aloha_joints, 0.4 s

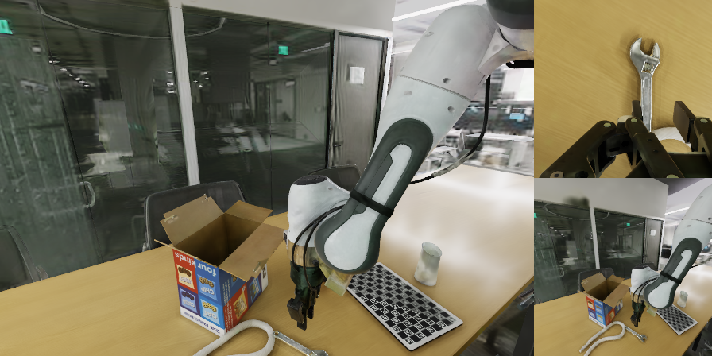R joints -11 32 25 -132 -34 158 9, 476 164 105, -2 1 -100, -54 84 2, 36. Camera 62 431 608, 88 -38 -30, -40 -91 -3
[-0.197, 0.554, 0.436, -2.306, -0.593, 2.753, 0.162, 0.41]

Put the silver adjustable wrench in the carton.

[-0.145, 0.578, 0.387, -2.289, -0.645, 2.784, 0.203, 0.41]
